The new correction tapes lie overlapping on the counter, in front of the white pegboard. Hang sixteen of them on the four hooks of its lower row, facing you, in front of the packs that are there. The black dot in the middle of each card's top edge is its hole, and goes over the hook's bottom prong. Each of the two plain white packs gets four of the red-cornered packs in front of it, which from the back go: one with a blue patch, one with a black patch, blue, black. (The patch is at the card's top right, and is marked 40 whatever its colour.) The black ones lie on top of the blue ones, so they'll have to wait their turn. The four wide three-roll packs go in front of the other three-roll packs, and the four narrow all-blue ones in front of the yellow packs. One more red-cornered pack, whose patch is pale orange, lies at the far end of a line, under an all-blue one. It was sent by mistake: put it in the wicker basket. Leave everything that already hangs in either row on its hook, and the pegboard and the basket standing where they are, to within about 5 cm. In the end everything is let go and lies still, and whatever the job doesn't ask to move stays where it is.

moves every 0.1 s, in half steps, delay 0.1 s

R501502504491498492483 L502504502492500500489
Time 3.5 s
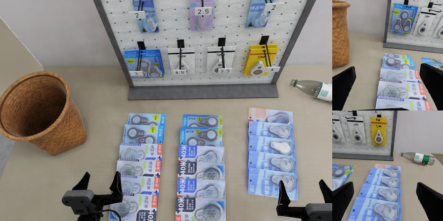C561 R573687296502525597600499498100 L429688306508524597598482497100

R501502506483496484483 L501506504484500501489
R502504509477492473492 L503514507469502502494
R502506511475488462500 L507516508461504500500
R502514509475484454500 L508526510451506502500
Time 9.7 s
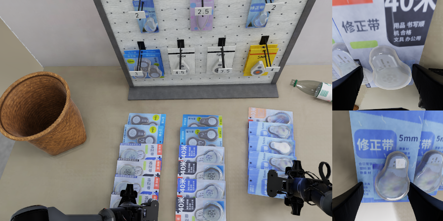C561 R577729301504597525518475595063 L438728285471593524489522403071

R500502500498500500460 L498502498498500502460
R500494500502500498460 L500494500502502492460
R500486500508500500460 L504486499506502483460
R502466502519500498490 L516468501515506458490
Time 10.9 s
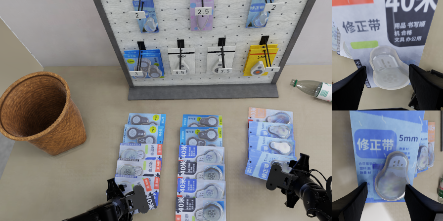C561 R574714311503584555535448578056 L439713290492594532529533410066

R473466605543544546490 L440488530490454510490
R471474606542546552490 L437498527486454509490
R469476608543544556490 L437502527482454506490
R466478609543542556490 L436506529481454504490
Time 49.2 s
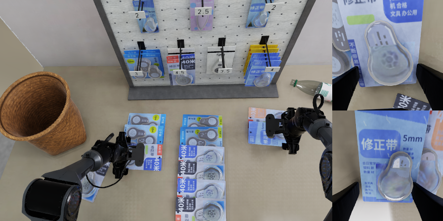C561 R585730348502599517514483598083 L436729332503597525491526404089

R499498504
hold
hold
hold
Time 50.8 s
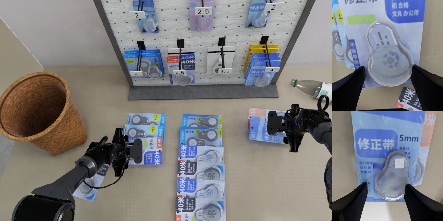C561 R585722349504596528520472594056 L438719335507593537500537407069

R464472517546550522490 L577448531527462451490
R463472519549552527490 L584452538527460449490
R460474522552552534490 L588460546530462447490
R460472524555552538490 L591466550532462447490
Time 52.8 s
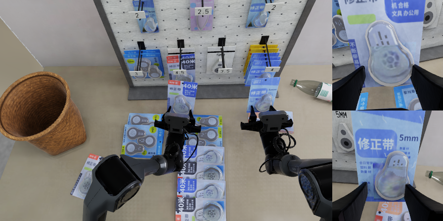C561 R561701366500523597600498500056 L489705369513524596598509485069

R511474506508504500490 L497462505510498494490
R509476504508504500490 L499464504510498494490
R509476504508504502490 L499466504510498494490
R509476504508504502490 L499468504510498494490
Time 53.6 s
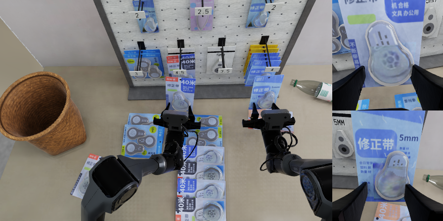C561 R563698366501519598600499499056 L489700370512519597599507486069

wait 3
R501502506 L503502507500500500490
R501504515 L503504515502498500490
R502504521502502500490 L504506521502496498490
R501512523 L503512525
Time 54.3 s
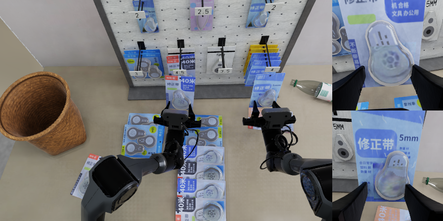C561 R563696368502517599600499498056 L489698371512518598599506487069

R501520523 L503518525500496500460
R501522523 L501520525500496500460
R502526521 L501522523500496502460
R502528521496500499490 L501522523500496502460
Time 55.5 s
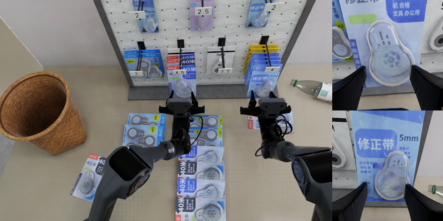C561 R563698379503513599600500497056 L492701386506511599600500494067

R500516502 L500508520
R500516502 L498510510
R500516500 L499512504
R500518500 L499512504
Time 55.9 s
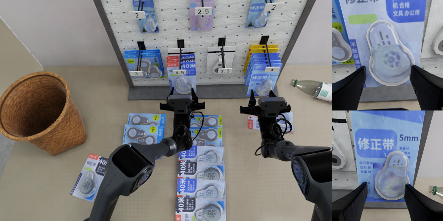C561 R563698380503512599600500497056 L493701389505509599600499495067

R500516500 L499512504
R500512500 L500512502
R500508500 L500512502
L500512500
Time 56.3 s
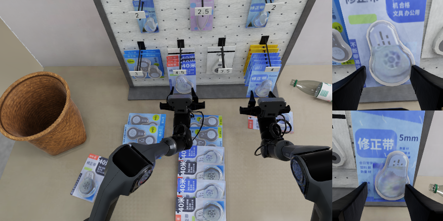C561 R563699380503514599600500497056 L493701389505509599600500495067

L500510500
L500506500
hold
hold
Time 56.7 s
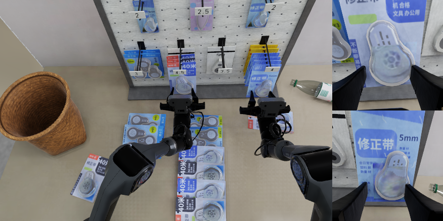C561 R563699380503514599600500497056 L493702389505511599600500495067

hold
hold
R500502498500500500515 L500500498502500498515
R500502498500500500515 L498500498502500498515
R500502490500500500512 L498500489500502500512
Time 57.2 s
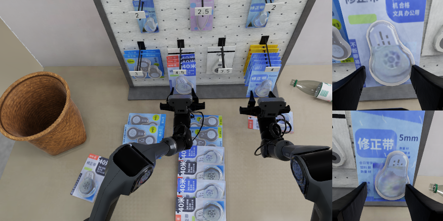C561 R563700380503514599600500497063 L493702389505511599600500495073

R500500482 L500500482500502502500
R499500457494498499500 L499500457494506507500
R497494438492498498500 L497494438492508509500
R481492418487488493520 L480496420485514511510
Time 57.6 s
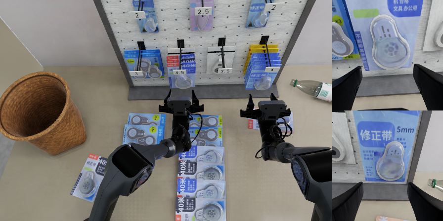C561 R563701376503517598600500497069 L491703386505513599600502494080

R463496406480480490520 L464502412478518516510
R445506392471470484509 L436510407471522518505
R431510385465462480500 L423516402465524521500
R422514377465454474500 L403520399462524523500
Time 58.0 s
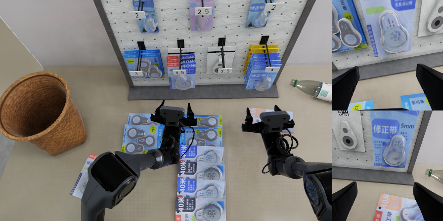C561 R560701361496529596600497505089 L484703372513526596598509485089

R419516372463450472500 L393522397460524522500
R418518368464448468500 L386524394460522522500
R419520364466446466500 L383524389460520522500
R422520360469446465500 L377526386460516522500
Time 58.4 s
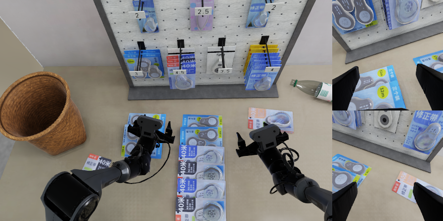C561 R547702341478549584594488532089 L465705356518547586595514472089

R426520359469444463500 L373528385460512524500
R430520360472444461500 L374528383460506522500
R436520361473446462500 L374530381460500522500
R439518364477448462500 L377528379461494520500
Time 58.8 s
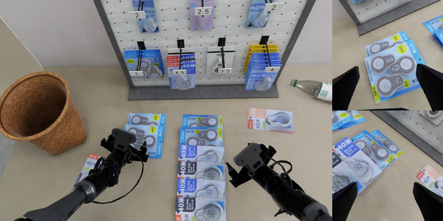C561 R535704320466567566576479561089 L443706339515565574592518466089

R443516367479448465500 L377528379463492521500
R447512376483448464500 L380526382462488525500
R449504385487448465500 L386524383464488527500
R453500396493452468500 L395522389465488531500
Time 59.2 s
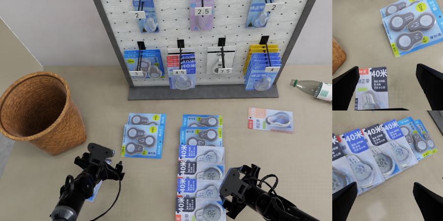C561 R525707298464582546550475583089 L422708322502579562592523469089

R457498405495454468500 L400520393466490534500
R466498421500460473500 L417516409469494530500
R472498433501466476500 L429514419472494527500
R484502460501478484500 L462512447480498516500
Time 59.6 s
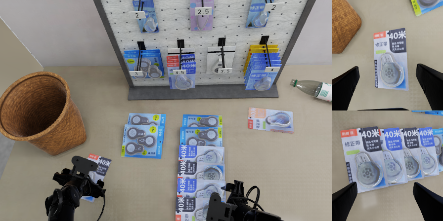C561 R517707283468588534523472593089 L405709307483586548589534471089

R494502480502490490500 L484510468488500508500
R501500496501496494500 L497508483494500501500
L503508488
L504508491
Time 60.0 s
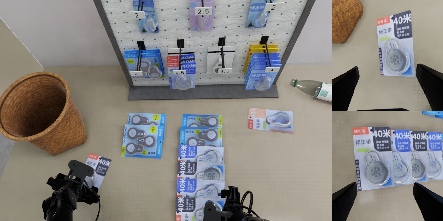C561 R516707280470590533517471594089 L401709303478587543587538469089

L506508491
L506508493
L504506493
L503504497
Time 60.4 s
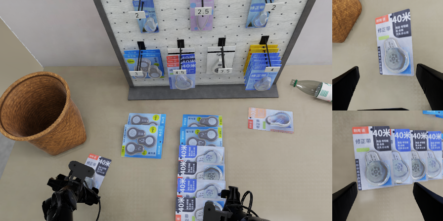C561 R516707279471590533517471594089 L401710302478588542587537468089

hold
hold
hold
R497522497498498491500 L491520502485496493500
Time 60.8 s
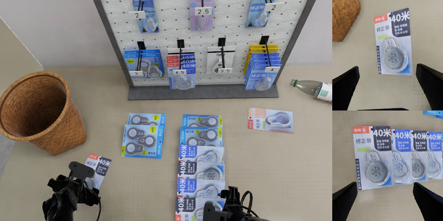C561 R516707279471590533516471594089 L402710301478588542588536469089

R493542494494496482500 L485540505472494486500
R491566492492496472500 L476562509459490479500
R489578494489496467500 L470574514454488474500
R492580498488498469500 L472576515458490477500
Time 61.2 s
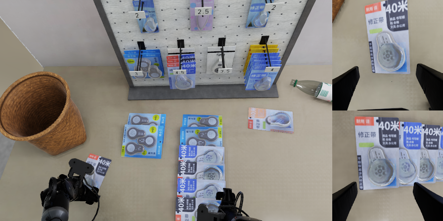C561 R515715278482594529510473596089 L400718301486595526592523467089

R495574503490500471500 L479572512463494480500
R499558504492504480500 L488556510475496484500
R499544504495504487500 L490544508482498490500
R499528504496504491500 L492528509489500494500
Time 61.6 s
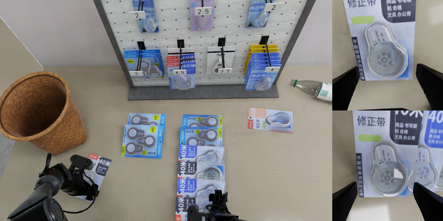C561 R515727279498597524505477597089 L398729301498600504595504468089

R497518503497504495500 L492520509493500496500
R497508503 L492510509
L494504509
L494502509
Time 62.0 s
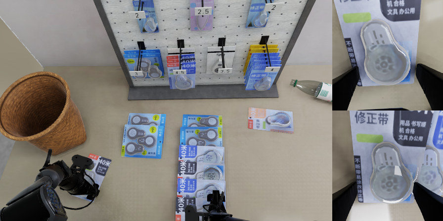C561 R514730279501597522504478597089 L398732301500600499595499468089

L494500509
L494502507
L492502507
L495500505
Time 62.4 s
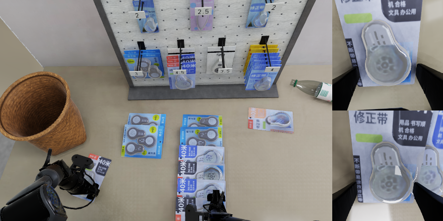C561 R515730279502597522505478597089 L398732302500600499595499468089

L495500505
L497500503
hold
hold
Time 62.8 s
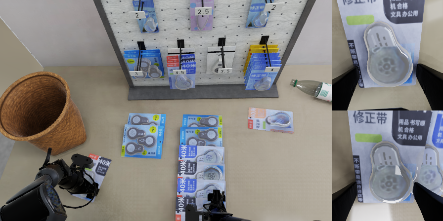C561 R515730279502598522505478597089 L398733302500600500595500468089

hold
R500500500500500500460 L500500500500502500460
R500502500500500500460 L500500500500502500460
R500502500500500500460 L500502500500500500460
R500504498500498500460 L500502500498500500460
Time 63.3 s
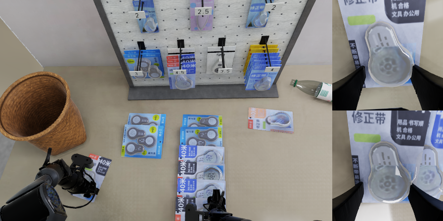C561 R514729280501598522506478597068 L397733302500600500595500468069

R500496498502498502460 L500494500502500500460
R500486498501500504460 L500486500505500503460
R500468498503500513490 L500466500514500509490
R500450500506500520490 L500450500522500513490
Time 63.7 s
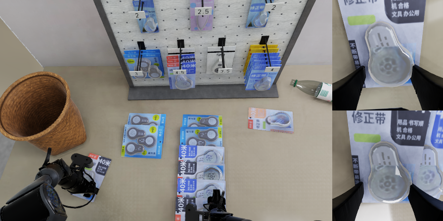C561 R514729279500597522506478597068 L397731303499600501595501468069

R512448503504512519490 L528448514531498509490
R526454503498524518490 L557454531536498502490
R543466509493536513490 L593460555543496491490
R557476512490544508490 L614464569547496481490
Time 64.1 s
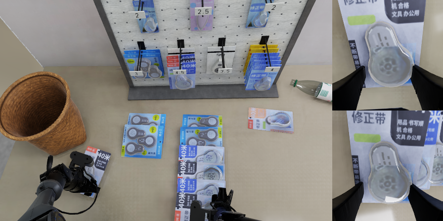C561 R516722280491597524515478596068 L401724307494598518594512468069

R566484514489548506490 L632464581548496476490
R572490516487552503490 L641464587549498472490
R576494518485554501490 L648464593549500472490
R575496520485556501490 L651464596551502474490
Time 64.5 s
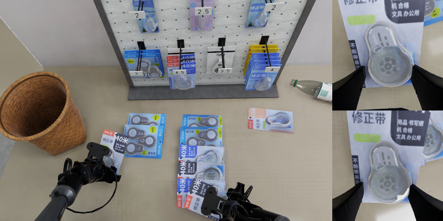C561 R525719283493598520542484589068 L423718321506590543594509468069

R577498523485558501490 L651466596550502478490
R577500521485558501490 L651470596547502479490
R577500521487558501490 L648470599549498482490
R577502523487556501490 L648468603551494482490
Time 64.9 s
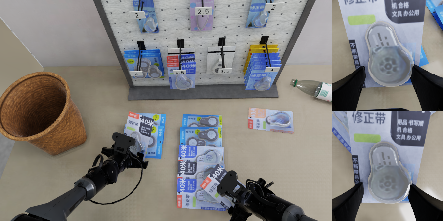C561 R537720288498599514569491571068 L448715336518575564593508465069

R575502522487556501490 L640468602555490483490
R575502522487556501490 L635468596554486485490
R573504522487554501490 L624464590554480485490
R569506523487554501490 L613462586554478487490
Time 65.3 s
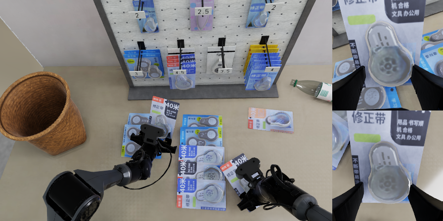C561 R549720294500600510589496545068 L472713352520554582595511470069

R564504526489552502490 L590456575548476486490
R561502529489550502490 L574452565544478485490
R555502528491546504490 L540444550534482487490
R552502525491542504490 L514438538523486487490
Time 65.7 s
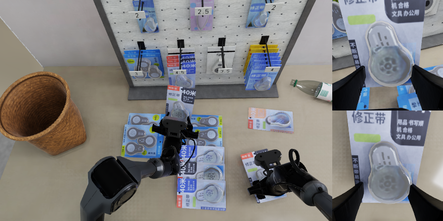C561 R561722298501600504599499517068 L488709365513530594598511483069

R542500521493536505490 L499442524515490489490
R537500518493530503490 L496450518510494490490
R522498511496518501490 L494462511508496491490
R510496502498510502490 L494466507508496493490
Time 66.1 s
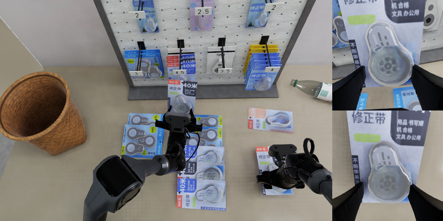C561 R568723302499600501600501497068 L490704369511524597599508487069

R502496498 L495470505508496493490
R500496498 L497472503505498495490
R500496498 L497472503505498495490
R500496498 L497474503505498495490
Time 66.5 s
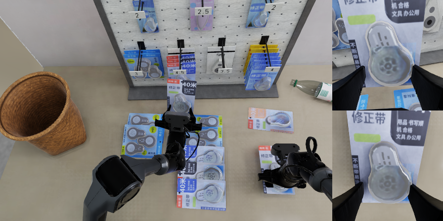C561 R569723303499600501600501494068 L490703369510523597599508487069

R500496498 L497478503505498495490
R500496500 L497486503
R500496502 L498492502
hold
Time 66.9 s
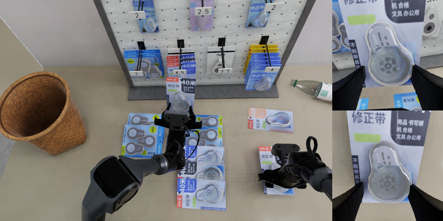C561 R569723302499600500600501494068 L490700370510520597599507488069

hold
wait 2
R500504500 L501504506
R500510500 L503506515500498500490
R500522500 L504506521500496498490
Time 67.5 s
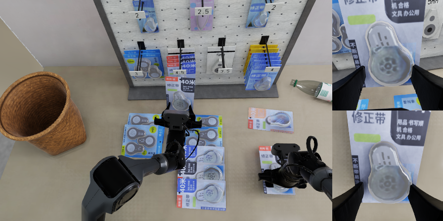C561 R569722302499600500600501494068 L489699370510519598599505489069

R500534498 L505512524
R500542498 L503520523500496502490
R501544496 L503526523
R501538496 L503528523498498502490
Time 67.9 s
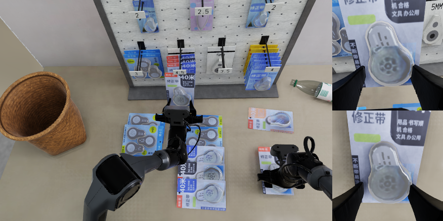C561 R569726303499600500600501493068 L490698374508517598600503491069

R501534494 L503526523500498502490
R501528494 L504526521
R499522494 L506526522500498502490
R499518494 L509520524500498500490
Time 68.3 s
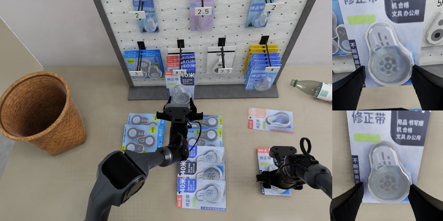C561 R569730303499600500600501493068 L490701378506517598600502493069

R499514494 L510516529501498496490
R500512492 L509510526503498497490
R500510492 L507508526
R500510492 L505510515
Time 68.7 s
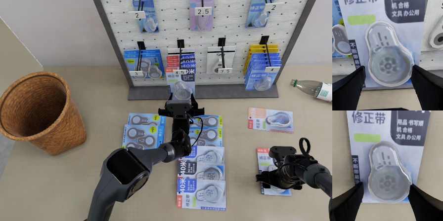C561 R569731303499600500600501493068 L492700383505514599600499495069

R500510492 L503514507
R500508492 L503514503
R501506496 L503514503
R500504498 L504514501
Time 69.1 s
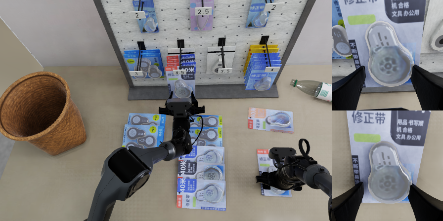C561 R569732303499600500600501493068 L492700384505514599600499496069

L504514501
L502512500
L502512500
L502508498
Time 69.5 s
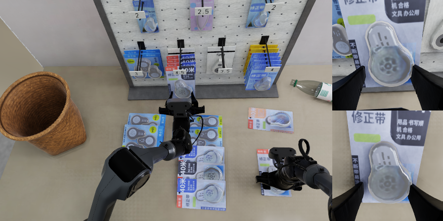C561 R569732303499600500600501493068 L492701384504514599600499496069

L502504498
hold
hold
hold
R500500498500498500515 L502502498500500500515
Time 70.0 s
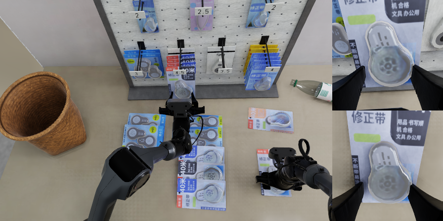C561 R569732303499600500600501493068 L492702384505515599600500495069

R500498498500498500515 L500502498500500500515
R500490498506498499513 L500502490500500502512
R500480498510502500500 L500502482498502502500
R500456500522502501500 L497502458495504505500
